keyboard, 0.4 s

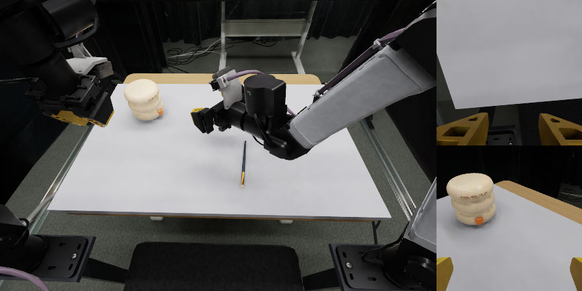R -23 346 410, -66 24 71, 73 -1 68, 93. L -250 273 277, 1 100 10, 99 0 -14, 37. Camera 463, -1 79 61, 100 1 0

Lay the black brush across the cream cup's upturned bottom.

R> d43 r14 s11 e2 L> d42 f7 w4
